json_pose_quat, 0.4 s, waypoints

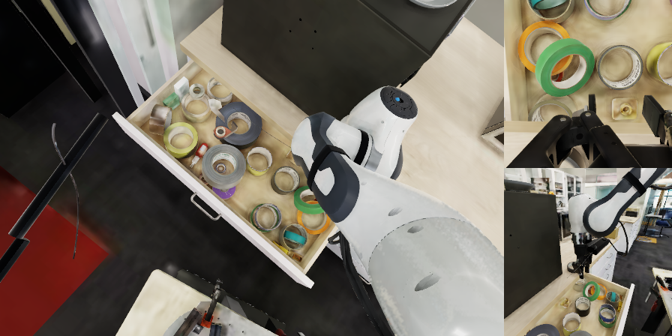R 555 75 67, -9 1 -100, 21 98 -1, 48. Camera 252 233 811, 29 -1 -96, 45 -88 15
{"arm": {"position": [0.555, 0.075, 0.067], "rotation": [0.048, -0.106, -0.993, -0.002], "gripper": 0.048}}

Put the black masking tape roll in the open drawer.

{"arm": {"position": [0.650, -0.068, 0.071], "rotation": [-0.001, -0.106, -0.994, -0.001], "gripper": 0.041}}
